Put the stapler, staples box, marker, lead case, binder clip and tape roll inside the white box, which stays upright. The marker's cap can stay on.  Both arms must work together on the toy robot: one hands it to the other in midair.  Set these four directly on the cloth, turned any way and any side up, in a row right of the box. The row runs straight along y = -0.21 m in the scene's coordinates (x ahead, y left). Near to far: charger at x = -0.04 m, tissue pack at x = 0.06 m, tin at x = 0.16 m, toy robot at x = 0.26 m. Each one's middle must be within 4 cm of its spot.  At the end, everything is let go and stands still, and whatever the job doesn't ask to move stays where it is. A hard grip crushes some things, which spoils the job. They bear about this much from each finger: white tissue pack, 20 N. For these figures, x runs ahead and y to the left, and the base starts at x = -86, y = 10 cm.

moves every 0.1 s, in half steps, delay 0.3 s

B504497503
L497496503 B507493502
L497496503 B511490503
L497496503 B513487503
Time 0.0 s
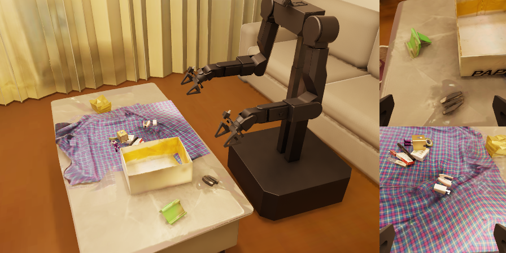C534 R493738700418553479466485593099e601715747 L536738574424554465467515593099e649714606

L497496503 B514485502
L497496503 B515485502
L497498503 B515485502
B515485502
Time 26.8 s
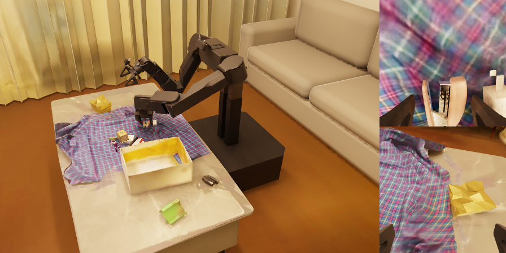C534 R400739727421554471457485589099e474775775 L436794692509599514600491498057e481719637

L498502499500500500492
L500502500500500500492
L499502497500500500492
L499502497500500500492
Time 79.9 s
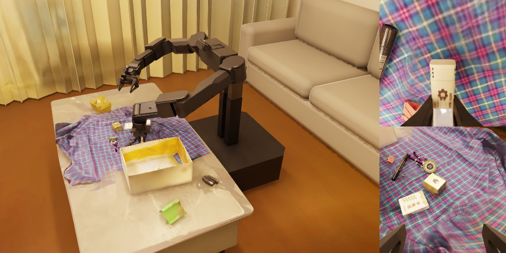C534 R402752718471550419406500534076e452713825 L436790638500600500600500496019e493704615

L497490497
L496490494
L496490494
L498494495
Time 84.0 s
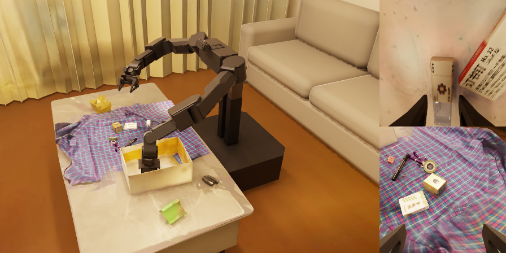C534 R402752718471550419406500534076e452713825 L451793571491600500599509513031e507702602

hold
hold
hold
hold
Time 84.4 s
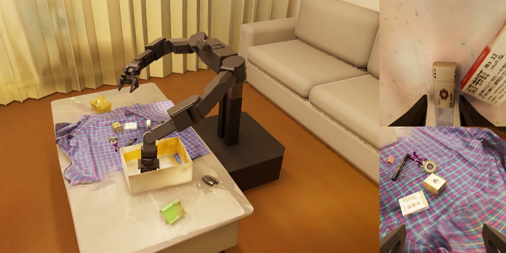C534 R402752718471550419406500534076e452713825 L450794571491600499599509513032e506703602

hold
L500486500
L502472501500502500500
L500430500499508502500
L500388496499512502500
L495360502498514504500
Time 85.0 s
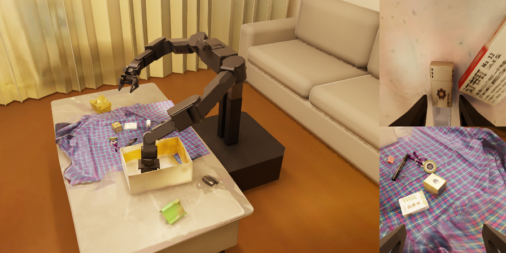C534 R402752718471550419406500534076e452713825 L451794572492600500599508513032e507701602

L495362520496518500500
L478392563497526497500
L463414591499528497500
L448454615498530495500
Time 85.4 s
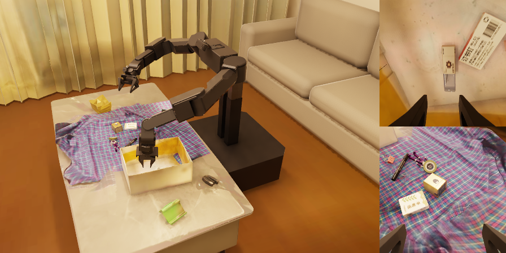C534 R402752718471550419406500534076e452713825 L450773573492600500599508506032e511689599

L435478633498532495500
L432492638499530497500
L433490636501528498500e434478567
L437492632503526497505e432476576
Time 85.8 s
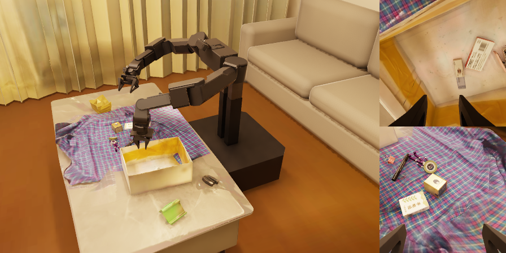C534 R402752718471550418406500533076e451713824 L443758589495600500599505490032e508679603

L437488614493526497505
L436498609496524498500
L440510607496522498500
L453544578495520497500
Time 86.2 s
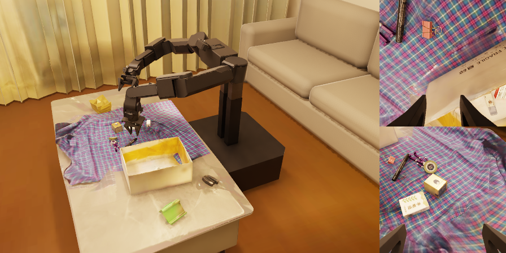C534 R402752718471550418406500533076e451713824 L429758618497600502596503471034e494677617

L468574556496518498500
L496612514496510494500
L505620489496508494500
L507602479495502496500
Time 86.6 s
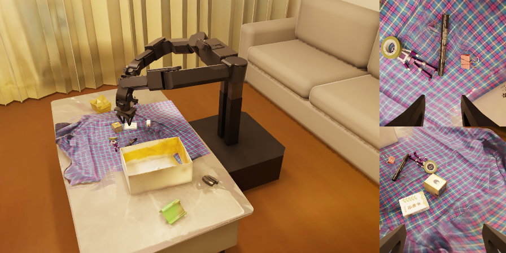C534 R402752718471550418406500533076e451713824 L416761640497600503589504454036e482679633

L506580483e494564504
L500548491e498546499
L500530504
L497510501
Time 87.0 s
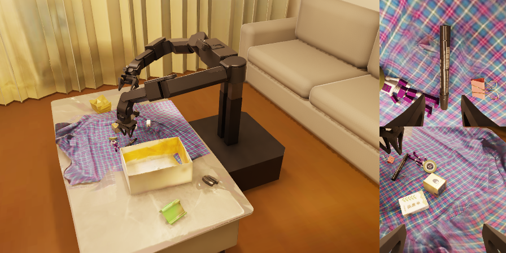C534 R402752719471550419406500534076e452713825 L416782641500600500586500449036e477692638

hold
hold
hold
L498512499
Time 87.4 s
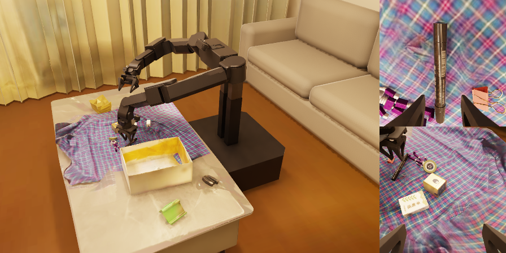C534 R402752719471550419406500534076e452713825 L417788640500600500587500450036e477698639

L498526499
L502542496500500500505
L503548497501500498505
L505536494
L502522490
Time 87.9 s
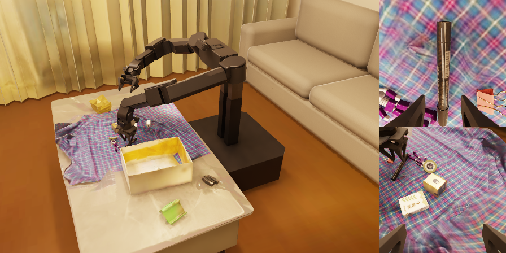C534 R402752719471550419406500534076e452713825 L416790640499600501586501450037e477700640

L503510488496500500495
L502508490496500500495e503514493
L504508495498502499490e503512493
L506508507505498498490
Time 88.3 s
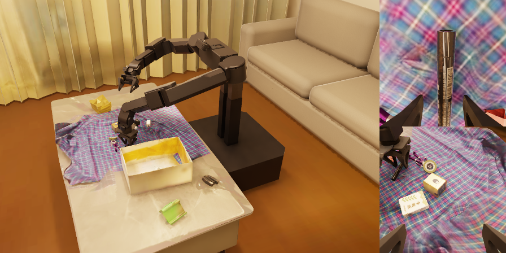C534 R402752719471550419406500534076e452713825 L416796641499600503587502450039e476704641

L506504496501498498490
L503502493500498500490
L502502495500500500490
L504502495499500497490
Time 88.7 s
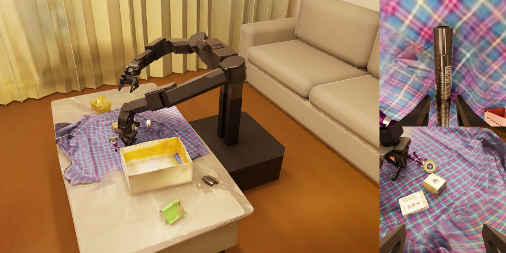C534 R402752718471550419406500534076e452713825 L416796641499600501586501449025e477705641

L502502495498500499492
L501502494497500501493
L502502496500500500494
L502502496500500500495
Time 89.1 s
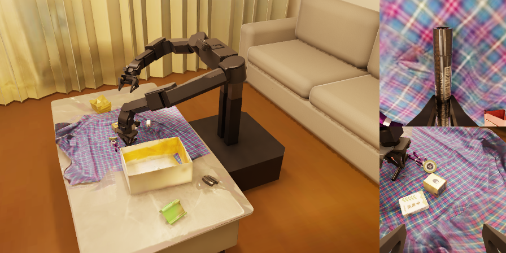C534 R402752718471550419406500534076e452713825 L416796641500600501586501449013e477705641

L502502496500500500505
L500492500
L500482500
L499468502
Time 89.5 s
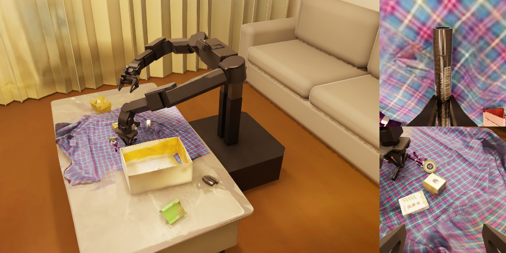C534 R402752718471550419406500534076e452713825 L416796640499600501586501450013e477705641

L495450502
L491454505
L492468507
L495488511
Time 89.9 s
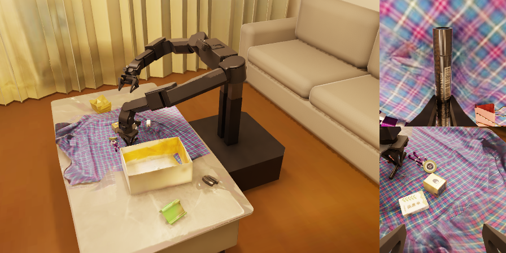C534 R402752718471550419406500534076e452713825 L418794640501600500587499450013e477703639

L495494511
L494492508
L494494508
L494492508
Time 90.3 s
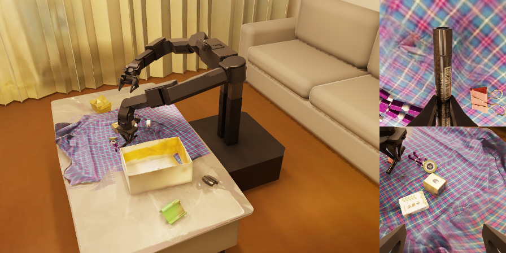C534 R402752719471550419406500534076e452713825 L417789639501600499586499449013e478700638

L494492508
L495494506
L497496503
hold
hold
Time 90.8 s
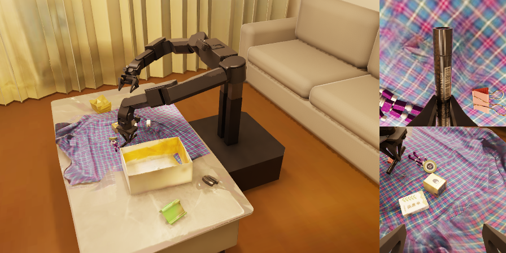C534 R402752719471550419406500534076e452713825 L417788640500600500586500449013e478699638

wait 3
L500486500
L500470500
L503432488499506502500
L510404478501510503500
L530394443501514503500
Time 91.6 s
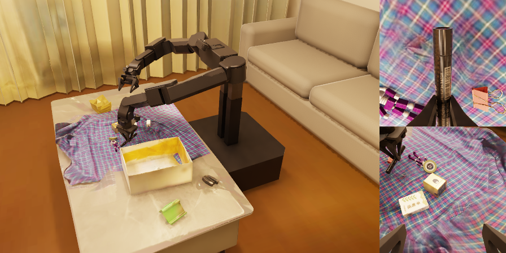C534 R402752719471550419406500534076e452713825 L417786640500600501586500450013e478697636

L551406418499514502500
L575444389497514501500
L583470380497516501500
L590484379499516497500
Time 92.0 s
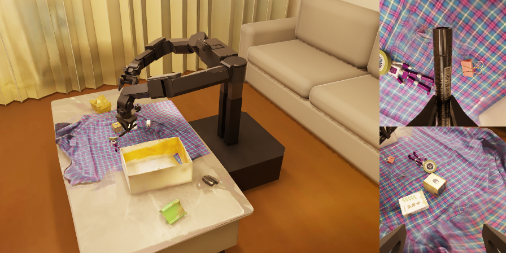C534 R402752719471550419406500534076e452713825 L419766635498600504583504444013e485683627

L587484381499516497500
L582500383497514501500e589502426
L582520383497514501500e588524428
L565572420507510499500
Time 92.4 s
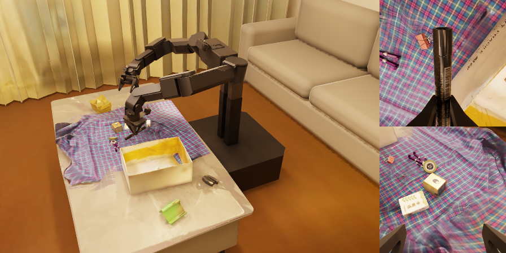C534 R402752719471550419406500534076e452713825 L434757612495600506575508435013e502674610

L546612448503510497500
L524640480500510496500
L516640485500504496500e485600493
L510618487500502496500e486592498
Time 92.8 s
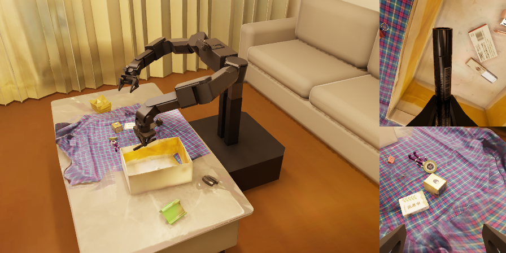C534 R402752718471550418406500533076e451713824 L447761592492599507568510427013e517677598

L503596499503500499500
L495562496
L492546498
L496538500
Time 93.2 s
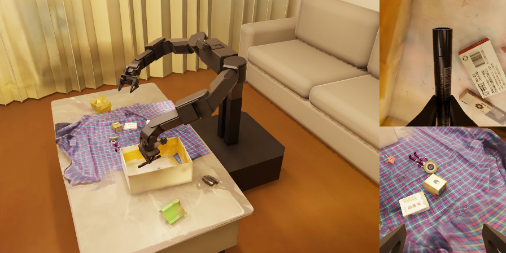C534 R402752718471550418406500533076e451713824 L451786590495600508565510424013e516692596

L503534499
L501522498
L498516499e499520502
L497514501498502499514e499518502
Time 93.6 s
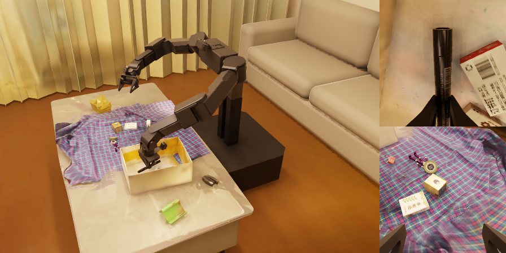C534 R402752718471550418406500533076e451713824 L450792589494600508564510424013e514697597

L500516504503500499514
L504514500501500498509
L503514497
L504512500
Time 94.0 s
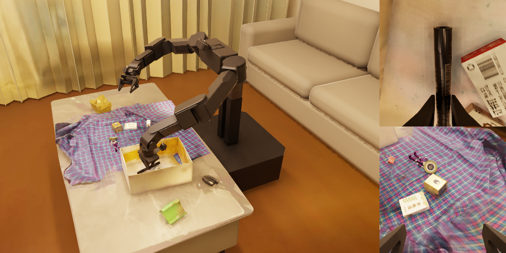C534 R402752718471550418406500533076e451713824 L449792589493599507564510424020e514699597

L502510501
L498506504
L498504504
hold
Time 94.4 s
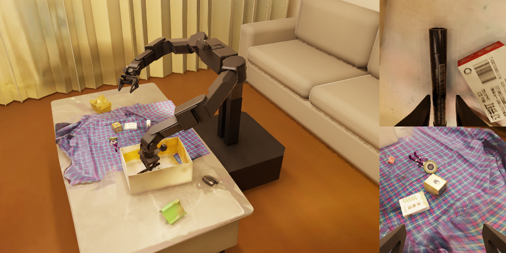C534 R402752718471550418406500533076e451713824 L450794589494600507564510424025e514700597

hold
hold
L501488498
L501472498
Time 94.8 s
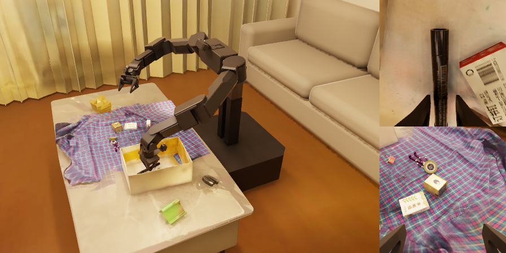C534 R402752718471550418406500533076e451713824 L450794589494600507564510424025e514700597

L502432496
L500394496
L495366497497508503500
L491364509495516502500
L471386548495536502511
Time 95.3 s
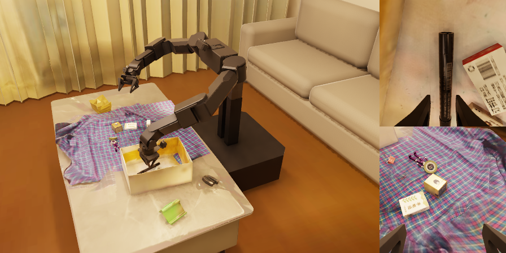C534 R402752718471550418406500533076e451713824 L450787590495600509564510424025e515695597

L459408576494554499511
L443450604493566497516
L429474621492574498512
L430502618490572498516
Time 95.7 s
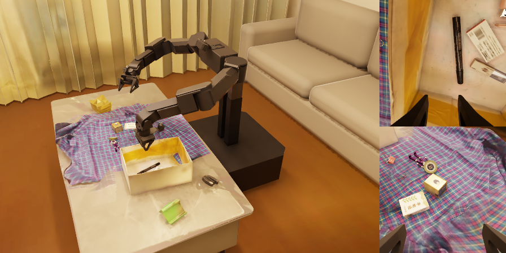C534 R402752718471550418406500533076e451713824 L445762594495600507550509414032e517681597

L433514601490566498511
L450546565492546498510
L468580540493528497505
L497612507496510494500
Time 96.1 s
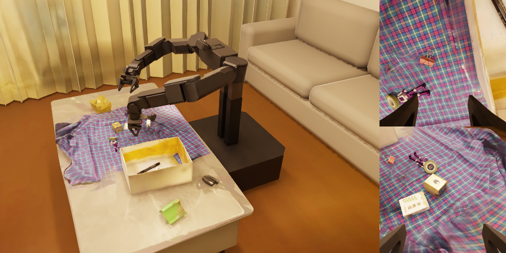C534 R402752718471550418406500533076e451713824 L431757620498600504498504400052e504678607

L503618488e482584505
L506598483e491576500
L502578496
L493540497
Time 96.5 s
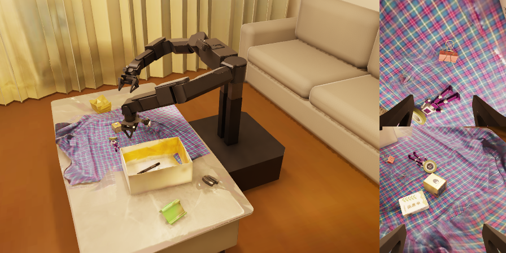C534 R402752719471550419406500534076e452713825 L424772629499600501478501402059e493686615

L492520499
L494508495
L500506496
hold
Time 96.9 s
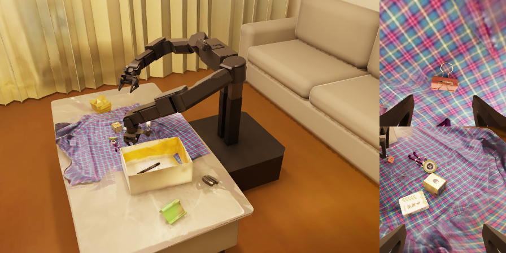C534 R402752719471550419406500534076e452713825 L426787628501600501479501402059e491697616

hold
hold
L496512500497498501500
L495526502499496502500
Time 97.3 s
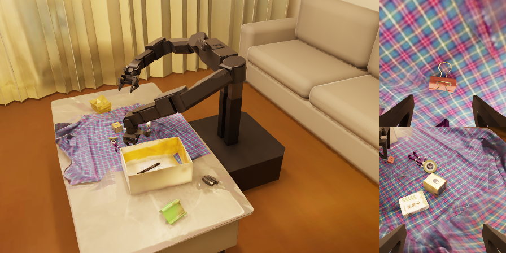C534 R402752719471550419406500534076e452713825 L425787628501600501480501402059e491698617

L496540505
L499548502
L499534497
L500522496e502526501
L501510494498498499495e504518495
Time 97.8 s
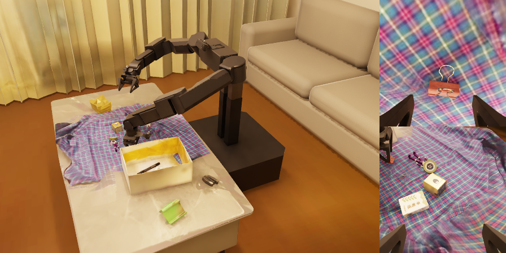C534 R402752718471550419406500534076e452713825 L425792628500600501481501402059e490701618

L499506502503496499495
L500502496500498500490
L499502497500498500490
L501502498500498500490
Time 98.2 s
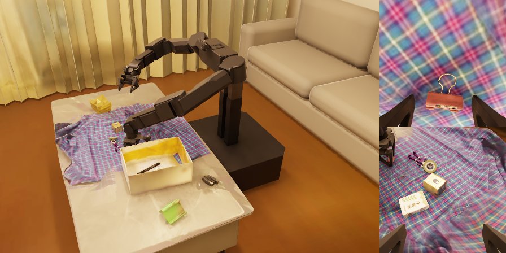C534 R402752718471550419406500534076e452713825 L424796628500600500481500402056e489705619

L500502500502500501490
L502502501502500501490
L501502498500498500490
L503502499500500500490
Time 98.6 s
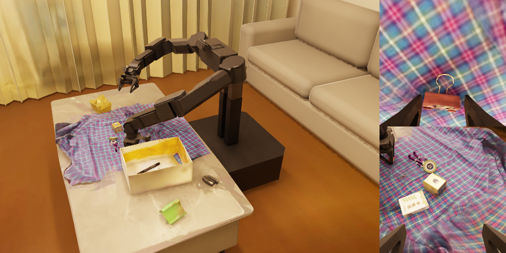C534 R402752718471550419406500534076e452713825 L424796628500600500482500402040e489705619

L502502501500500500490
L502502501500500500495
L500502500500500500495
L502492501500500500495
